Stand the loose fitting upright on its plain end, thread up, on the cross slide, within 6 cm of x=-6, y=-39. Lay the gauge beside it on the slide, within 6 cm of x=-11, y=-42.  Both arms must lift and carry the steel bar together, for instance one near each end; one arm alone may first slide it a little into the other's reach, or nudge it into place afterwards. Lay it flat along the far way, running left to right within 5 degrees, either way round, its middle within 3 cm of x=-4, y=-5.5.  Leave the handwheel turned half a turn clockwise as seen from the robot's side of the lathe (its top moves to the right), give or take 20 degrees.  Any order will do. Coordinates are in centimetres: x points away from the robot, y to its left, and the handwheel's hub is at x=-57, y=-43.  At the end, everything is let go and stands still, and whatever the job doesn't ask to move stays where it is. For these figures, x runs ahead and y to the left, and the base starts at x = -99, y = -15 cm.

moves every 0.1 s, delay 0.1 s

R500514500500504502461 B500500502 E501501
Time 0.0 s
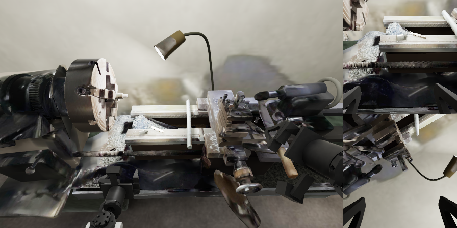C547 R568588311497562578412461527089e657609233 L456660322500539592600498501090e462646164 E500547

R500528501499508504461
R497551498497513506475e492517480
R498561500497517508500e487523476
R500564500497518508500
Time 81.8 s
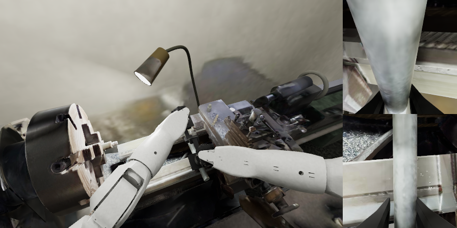C547 R534687347500593536596490527028e626602282 L519690400511592537406523473028e468626281 E500547

R500497503
R500497503
R500497503
R500488502 L500490500
R501480502 L500482500
R500471497501495500490 L491474492500495500490
R501467493502489499490 L482471484500490500490
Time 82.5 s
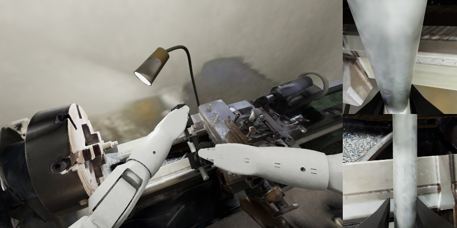C547 R533683347499593536595490528028e627599284 L518685400510592537406521472028e467627280 E500547

R500478488501486500490e516493492 L477483476500487499490
R498491485500485501490e513499489 L475497471499486499490e480520474
R498500485499489501490 L480507473499489500490e483515478
R496500485499489501490 L479506473498489500490
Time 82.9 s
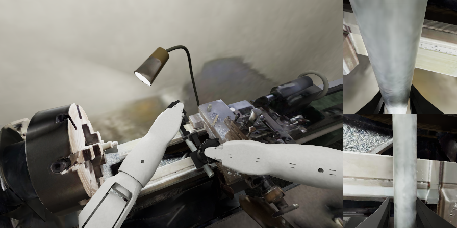C547 R533675344493593537588489545028e633594283 L508677393503592539413522455028e461633273 E500547

R496496489500486501490 L474502474499487500490
R497493493500488501490 L479499479500489500490
R496493494500488501490e506498495 L482499478500489499490
R494494493500486501490e506499495 L477499476500486500490
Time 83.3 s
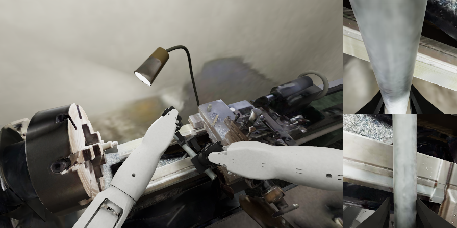C547 R532674340487593535579489560028e635592282 L499676384496592539422521441028e457638265 E500547

R494496492500489501490 L482501478499490500490
R494497493499489501490 L483503477499490500490
R493494496499485501490 L476501475499486500490
R493493498500488501490 L482499481499489500490
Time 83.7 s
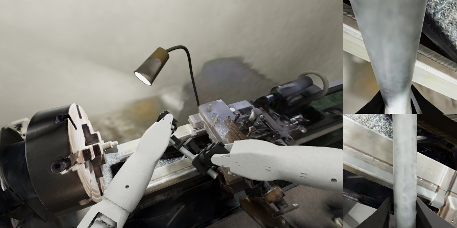C547 R531673338481593532568489573028e637591281 L491675376489592537434521428028e454642258 E500547

R492493501500489501490e500495502 L482498482500489500490
R489493502500485502490e499494504 L476498479500485500490
R492495500499489502490 L482501482499490500490
R491496502499489501490 L483502483499489500490
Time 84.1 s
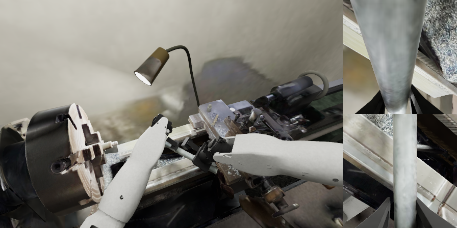C547 R529671339475593528553489584028e637587283 L483673368482592534448521417028e453645252 E500547

R488495507500485501490 L477500481500485500490
R483491513500482501490e489489514 L471497480500482500490e493504486
R481490515500482502490e487494513 L471496483500482500490e494503489
R480493519499482502490 L472497487500482501490
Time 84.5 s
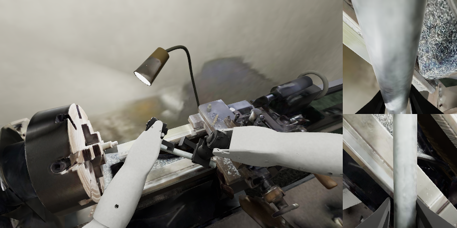C547 R526670343470593522534489593028e635583287 L475672361476593529467521408028e452647247 E500547

R480494521499482502490 L474499487499482501490
R479492527499482501490e476495519 L476500493500482500490
R477490531500482501490e473503516 L476497498500482501490
R482495519499489502490 L484499501500489502490
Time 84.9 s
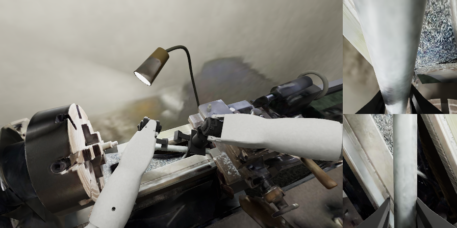C547 R520668353466593513509489599028e627579294 L465670358470593522492520402028e452647246 E500547

R484497517498491502490 L487502502499491501490e514499504
R483496522498488501490e475507511 L488503503499489500490e538501503
R484495527499488501490e474512509 L487502506499488500490
R482498526498490502490 L489501510499490501490
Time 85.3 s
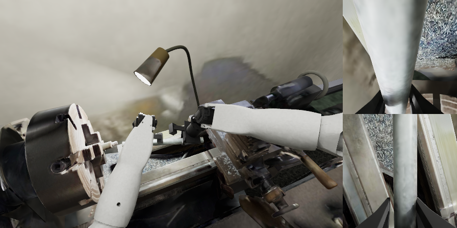C547 R515667361464593509495489599028e619580298 L460669359468593517506520402028e458647247 E500547

R483500525497490501490 L491505511498490500490
R485498525497490500490e468513508 L493505511499491500490
R483493529499491501490e466517506 L490499516500491501490
R481497529498492503490 L487497519500492502490
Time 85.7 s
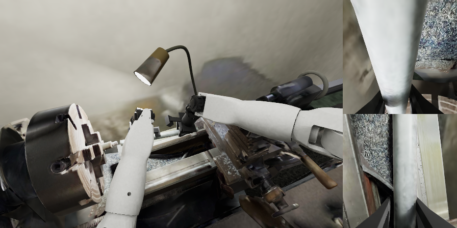C547 R510666375464593503479489597028e606584303 L456669364465593511521519404028e469645253 E500547

R485501522497493502490 L492503515499493500490
R486501523497493501490 L493506516499494500490
R484501528498493501490e450510506 L492506520500493501490
R487500523498494501490e456511503 L494505517500495500490e508488517
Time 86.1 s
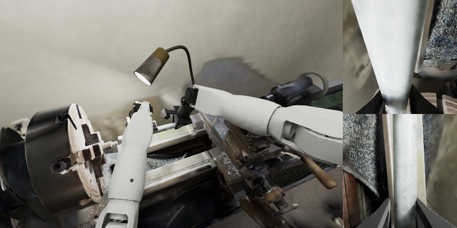C547 R506667385463593500472489595028e594586306 L453669369464593507529518406028e471641260 E500547

R486513511498497502490 L492515512500497501490e507493510
R488526504497497501490 L496529506
R494536498496498501490 L502539501
R496537493496499501490 L501540497
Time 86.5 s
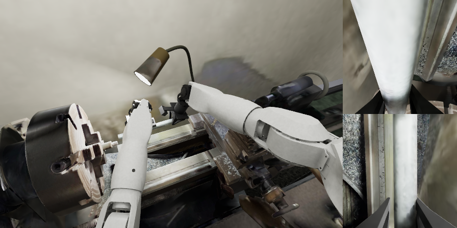C547 R503672395463593499465488593028e577591306 L451675376464593506536520409028e473638266 E500547

R495522492497500501490 L500525497
R495517494 L500521498
R495516496e480510494 L501519500
R495517496e476511493 L500521501e493500499
